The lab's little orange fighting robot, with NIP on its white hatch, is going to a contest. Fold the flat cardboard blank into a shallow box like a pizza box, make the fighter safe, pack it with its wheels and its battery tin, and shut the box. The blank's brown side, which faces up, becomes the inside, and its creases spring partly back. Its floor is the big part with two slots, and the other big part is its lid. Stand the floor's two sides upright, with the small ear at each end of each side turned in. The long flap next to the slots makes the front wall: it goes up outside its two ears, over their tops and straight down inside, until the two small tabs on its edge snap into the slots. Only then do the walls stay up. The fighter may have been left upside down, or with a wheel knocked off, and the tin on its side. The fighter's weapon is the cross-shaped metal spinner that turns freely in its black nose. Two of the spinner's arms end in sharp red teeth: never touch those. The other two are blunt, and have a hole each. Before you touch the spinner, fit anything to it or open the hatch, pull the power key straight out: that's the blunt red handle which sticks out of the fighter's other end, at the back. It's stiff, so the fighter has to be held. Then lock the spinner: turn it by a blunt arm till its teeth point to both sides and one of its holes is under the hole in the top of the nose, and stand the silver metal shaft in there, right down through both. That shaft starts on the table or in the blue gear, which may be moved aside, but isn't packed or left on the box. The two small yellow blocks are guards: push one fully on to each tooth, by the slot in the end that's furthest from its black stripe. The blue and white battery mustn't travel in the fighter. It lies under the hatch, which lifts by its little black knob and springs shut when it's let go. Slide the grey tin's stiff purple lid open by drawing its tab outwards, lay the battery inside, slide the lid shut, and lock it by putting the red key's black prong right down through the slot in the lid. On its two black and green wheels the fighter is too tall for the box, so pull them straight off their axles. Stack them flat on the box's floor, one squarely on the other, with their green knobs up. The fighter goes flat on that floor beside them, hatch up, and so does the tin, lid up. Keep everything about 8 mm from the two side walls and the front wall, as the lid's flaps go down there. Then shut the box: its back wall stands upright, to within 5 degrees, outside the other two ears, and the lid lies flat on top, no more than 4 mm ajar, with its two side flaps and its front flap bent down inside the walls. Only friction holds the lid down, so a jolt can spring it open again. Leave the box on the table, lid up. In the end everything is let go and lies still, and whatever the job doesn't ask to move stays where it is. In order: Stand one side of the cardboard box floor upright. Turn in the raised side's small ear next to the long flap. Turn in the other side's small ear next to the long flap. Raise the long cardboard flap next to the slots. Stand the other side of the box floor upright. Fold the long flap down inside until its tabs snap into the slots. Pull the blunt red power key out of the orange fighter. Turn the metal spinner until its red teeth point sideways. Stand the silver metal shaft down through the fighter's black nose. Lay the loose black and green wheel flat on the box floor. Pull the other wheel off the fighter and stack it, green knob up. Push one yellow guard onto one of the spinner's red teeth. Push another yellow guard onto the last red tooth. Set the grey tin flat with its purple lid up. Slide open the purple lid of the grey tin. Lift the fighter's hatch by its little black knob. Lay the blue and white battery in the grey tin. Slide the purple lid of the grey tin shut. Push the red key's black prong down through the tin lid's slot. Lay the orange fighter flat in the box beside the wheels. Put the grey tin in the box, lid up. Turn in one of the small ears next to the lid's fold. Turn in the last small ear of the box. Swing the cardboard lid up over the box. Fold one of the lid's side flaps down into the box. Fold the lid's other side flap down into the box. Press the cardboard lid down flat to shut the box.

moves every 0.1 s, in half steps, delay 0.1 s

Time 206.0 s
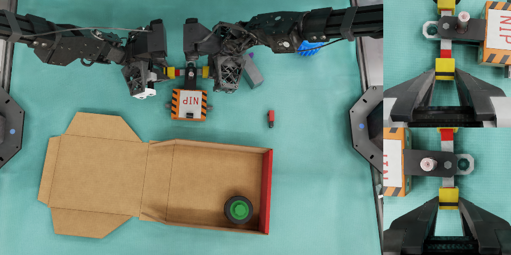C577 R514697327466594500500501600023 L491698325564576506509501400023

R479490495502500507490 L530482493500502493490
R480488493502500507490 L530482493500502493490
R478488493501500508490 L536482492500502493490
R479488492501498508490 L533482492499502492490
